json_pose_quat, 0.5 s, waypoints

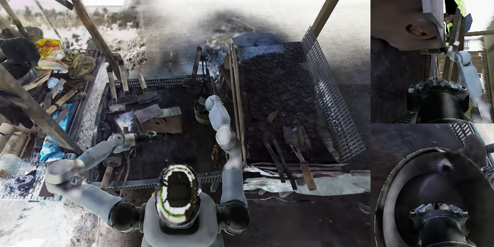R 832 -169 560, 49 6 -87, 80 -43 42, 8. L 527 119 701, 34 -91 -25, 5 -25 97, 12. Camera -143 -20 1816, 56 0 -83, 1 -100 0
{"right": {"position": [0.832, -0.169, 0.560], "rotation": [0.110, 0.814, 0.522, 0.229], "gripper": 0.008}, "left": {"position": [0.527, 0.119, 0.701], "rotation": [0.600, 0.781, 0.126, 0.120], "gripper": 0.012}}

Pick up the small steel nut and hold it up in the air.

{"right": {"position": [0.833, -0.168, 0.553], "rotation": [0.111, 0.813, 0.523, 0.231], "gripper": 0.000}, "left": {"position": [0.527, 0.118, 0.701], "gripper": 0.000}}
